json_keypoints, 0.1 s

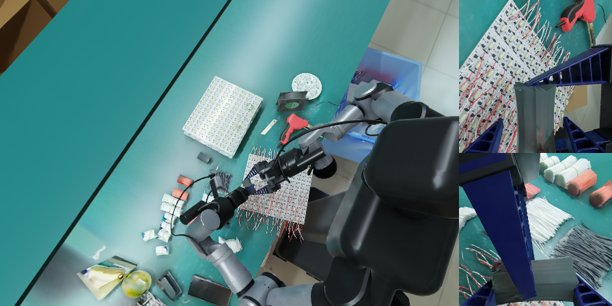R 319 52 126, 49 72 -50, 83 -56 0, 59. L 322 62 129, -19 -76 -62, -36 -54 76, 54. Camera 314 228 1143, 13 -24 -96, -87 -49 0
{"right": {"points": [260.5, -33.5, 186.1, 286.0, 74.6, 125.9, 351.6, 30.3, 126.2]}, "left": {"points": [344.9, 153.2, 203.4, 308.5, 42.2, 157.2, 335.0, 82.1, 100.3]}}

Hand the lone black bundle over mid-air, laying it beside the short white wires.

{"right": {"points": [260.7, -33.7, 186.0, 303.0, 63.1, 126.0, 334.8, 41.6, 126.1]}, "left": {"points": [344.2, 149.7, 200.3, 314.8, 49.6, 138.6, 326.9, 67.7, 112.7]}}
